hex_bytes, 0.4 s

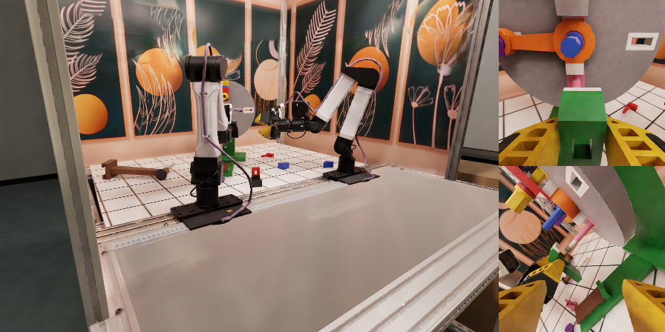R 42 144 1180, -97 5 25, 21 70 69, 69. L -93 145 1144, 2 1 100, 100 -3 -2, 34. Camera 328, 0 26 96, 100 0 0

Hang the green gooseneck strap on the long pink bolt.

72A7FE8087DA7CF7C03F27F28077F68017FE7FAC18
